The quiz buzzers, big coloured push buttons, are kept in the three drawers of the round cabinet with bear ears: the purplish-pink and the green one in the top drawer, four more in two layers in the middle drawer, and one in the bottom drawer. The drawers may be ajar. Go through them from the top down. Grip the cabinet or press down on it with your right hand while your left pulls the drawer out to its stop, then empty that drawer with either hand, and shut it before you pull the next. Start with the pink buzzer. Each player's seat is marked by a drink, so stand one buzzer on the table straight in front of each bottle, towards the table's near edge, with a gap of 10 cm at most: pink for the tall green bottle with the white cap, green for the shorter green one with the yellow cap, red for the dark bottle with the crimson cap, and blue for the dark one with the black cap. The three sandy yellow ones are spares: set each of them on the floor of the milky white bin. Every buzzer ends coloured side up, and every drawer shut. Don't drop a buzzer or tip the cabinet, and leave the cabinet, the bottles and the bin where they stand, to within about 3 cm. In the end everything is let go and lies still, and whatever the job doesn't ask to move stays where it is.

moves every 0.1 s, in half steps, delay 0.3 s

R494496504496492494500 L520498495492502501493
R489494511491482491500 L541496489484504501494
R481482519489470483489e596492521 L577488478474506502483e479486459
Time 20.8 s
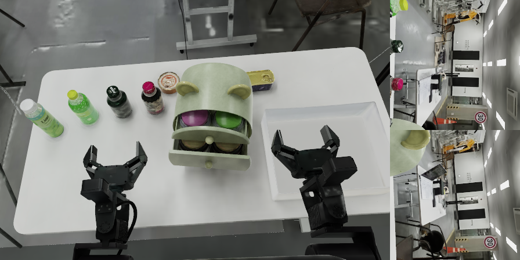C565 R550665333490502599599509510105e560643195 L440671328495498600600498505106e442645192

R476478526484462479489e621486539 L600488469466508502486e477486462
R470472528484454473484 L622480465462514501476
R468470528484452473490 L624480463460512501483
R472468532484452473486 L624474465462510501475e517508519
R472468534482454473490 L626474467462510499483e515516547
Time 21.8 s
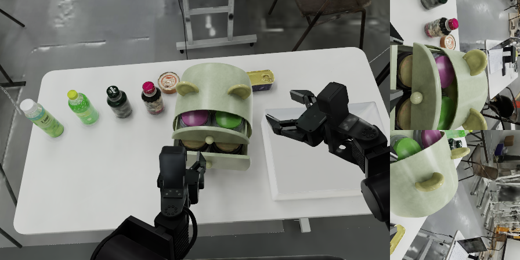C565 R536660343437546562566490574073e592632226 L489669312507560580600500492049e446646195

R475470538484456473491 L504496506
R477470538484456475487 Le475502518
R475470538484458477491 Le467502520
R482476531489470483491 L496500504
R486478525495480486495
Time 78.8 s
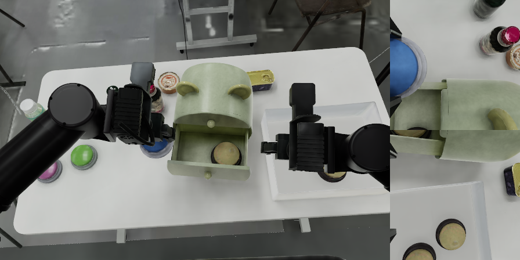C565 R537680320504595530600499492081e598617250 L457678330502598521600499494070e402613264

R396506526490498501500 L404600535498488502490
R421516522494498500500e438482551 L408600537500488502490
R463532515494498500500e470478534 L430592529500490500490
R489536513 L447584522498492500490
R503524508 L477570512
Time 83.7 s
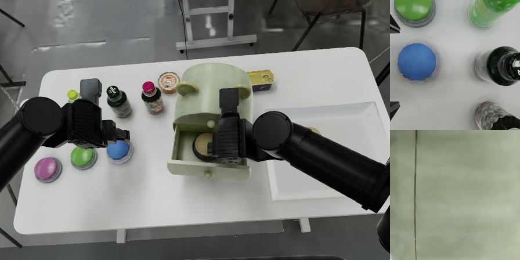C565 R508702327501598521600500496057e572619268 L427700338498598521600500508080e398612261

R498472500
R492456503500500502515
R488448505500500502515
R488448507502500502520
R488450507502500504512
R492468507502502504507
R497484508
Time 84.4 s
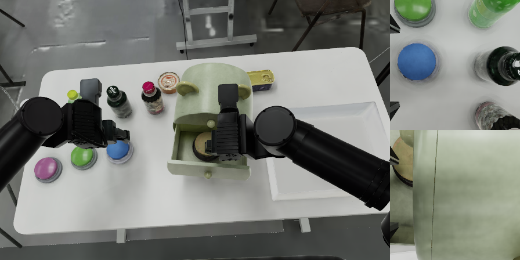C565 R508694326503598520600498497074e573618268 L427700338498598521600500508080e398612261

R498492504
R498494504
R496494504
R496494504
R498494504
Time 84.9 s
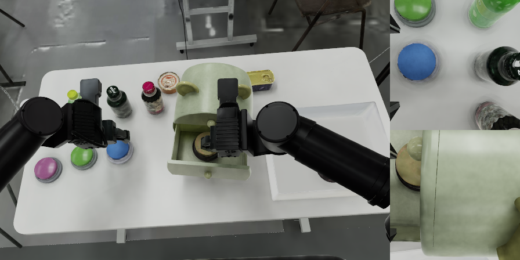C565 R507690326502598521600499496080e574618268 L427700338498598521600500508080e398612261

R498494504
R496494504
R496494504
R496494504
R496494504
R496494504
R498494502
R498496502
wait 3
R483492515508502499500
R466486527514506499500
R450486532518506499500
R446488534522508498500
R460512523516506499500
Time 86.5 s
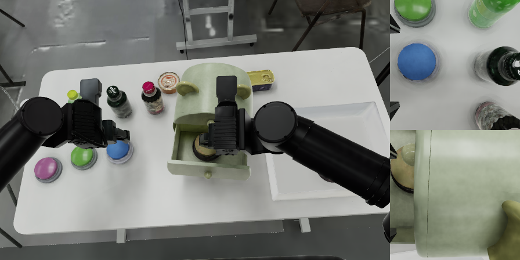C565 R504688330502597526600500493080e572618269 L427700338498598521600500508080e398612261

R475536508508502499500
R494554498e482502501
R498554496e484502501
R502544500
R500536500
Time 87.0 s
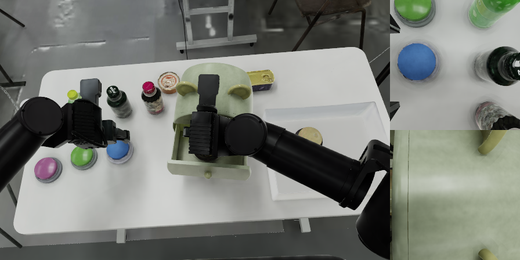C565 R496693335504593537599500489080e564620269 L427700338498598521600500508080e398612261

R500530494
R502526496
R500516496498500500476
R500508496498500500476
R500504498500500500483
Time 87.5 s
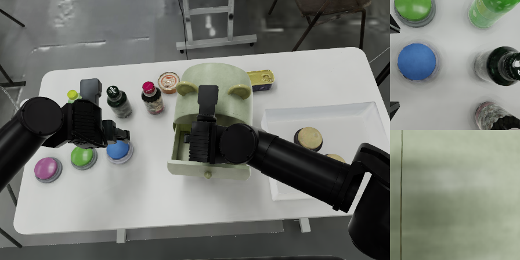C565 R496701336504593538599500489080e561621269 L427700338498598521600500508080e398612261

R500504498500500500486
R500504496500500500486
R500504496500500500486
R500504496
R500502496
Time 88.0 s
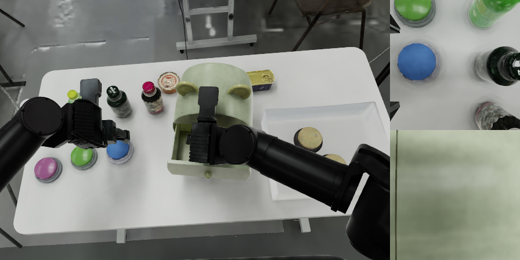C565 R496702336505593538599500489071e561621269 L427700338498598521600500508080e398612261

R500502496
R500502496
R500504496
R500504496
R500502498
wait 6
R504490496
R509476491
R525466484
R534460477
R542462473 L514496479510506499491
R540460473 L529494460520510499491
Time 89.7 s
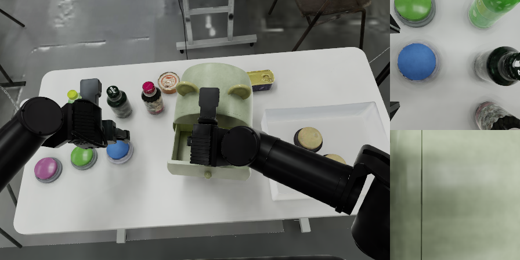C565 R498698333505593537599499489071e565621268 L427700338498598521600500508080e396612258

R535452481 L554496420530518498477
R527444488 L575494396540524497481
R516434497 L598496381538526495483
R508430503 L610500382534524496492
R504424504502498502490e525466516 L621500397530520496495
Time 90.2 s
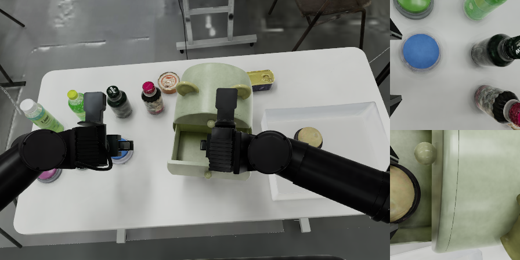C565 R508688326505593537599499489071e578619265 L436697327502590544600499497058e388614246

R510422503e529460518 L625504405526516496500
R544444497504488500490 L635504426522508494500e553576462
R574470491504478500490 L640508438518500495500e578588468
R613496486502472500490 L641508456514492493493
R631506484502466500490 L638510464512490495493
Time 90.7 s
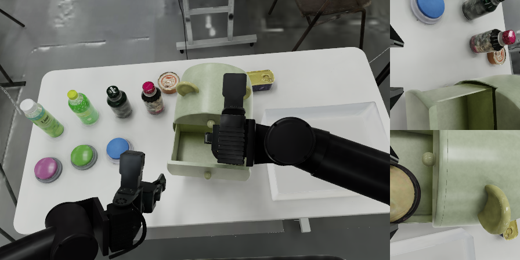C565 R511673324502593537600500494071e588612264 L465695306511573568598502482050e389623231

R644526495502466498490 L605508476508494495494
R639540502502468498490 L573508481504496496500
R629560509502470496490 L532504494
R619572513502472496490 L516502495
R589576512500480498490
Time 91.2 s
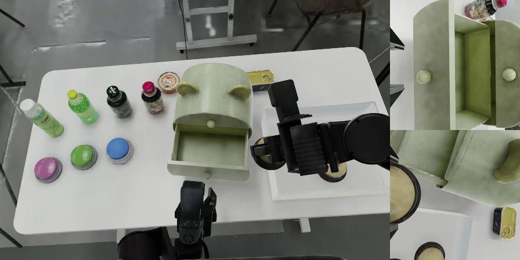C565 R538678320491593536597501523071e607602256 L491696299509565576599500488043e407638228

R567576507500486498490
R534580503500492500490
R518582501500496500490
R504586498
R502586498e468552500
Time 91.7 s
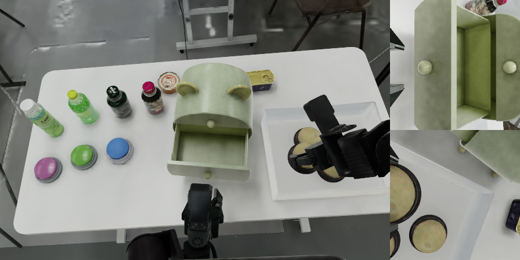C565 R562699323485593534590499543071e612601250 L494696298509564576599500489042e411640227

R498572500e468548500
R494558500
R496540504
R498528502
R498512504500500500514
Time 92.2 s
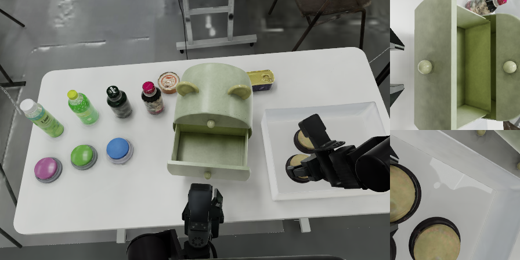C565 R563717322484593534590499544071e606609250 L494696298509564576599500489042e411640227

R498502504500500500511
R498498504502500500508
R500496506
R500496506
R500496504
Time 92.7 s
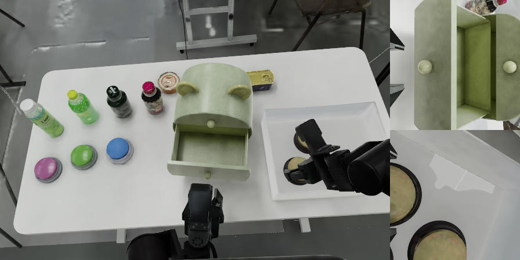C565 R562722322484593533590499544081e604612251 L494696298509564576599500489042e411640228

R498496504
R498496504
R498496506
R498496506
R500496506
R498496506
R498496506
R500496506
R498496506
R498496506
R500496506
R498496506
R498496506
R500496506
R498478506 L501500520
R498458506 L505500542
R495424514504498504500 L504496558
R493400521506496504500 L504496560
R481382542513486507492 L505498568
R466376561519476513492 L507496574
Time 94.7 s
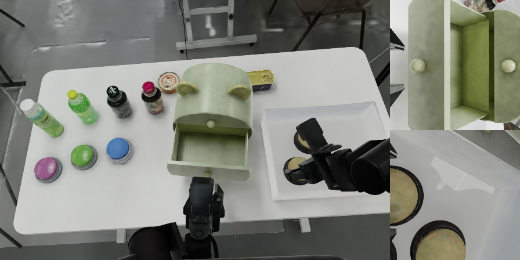C565 R562716321484593533589500545081e606608250 L495697304509565576599500489042e413640231

R461374569523472514488 L506494586
R461376567523472514492 L507494594
R457378567521470514488 L507492590
R455378569521466514491e499478516 L504492582
R445386566517458513488e486484529 L502494560e526498522
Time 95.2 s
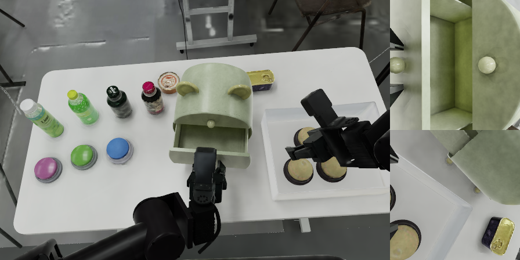C565 R554688332467586539579502562068e612599251 L498698322509565575599500488042e419640239

R434396561513452511492 L501494542e519500513
R430416557511448507491 L500496530
R434432551508448503495 L500498528
R437448543504450500494 L499496520
R441452540504452500500 L499496510
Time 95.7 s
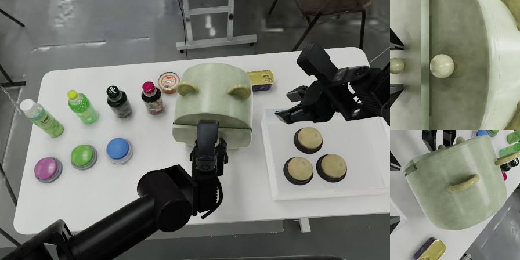C565 R539663346444577529547501588053e608593259 L499697335509565576599500489042e425639246

R454464531504466502500 L498498504
R470474524504478500500 L498498504
R487486513502490500500 L498498504
R493490509 L498496504
R500494504 L498496502
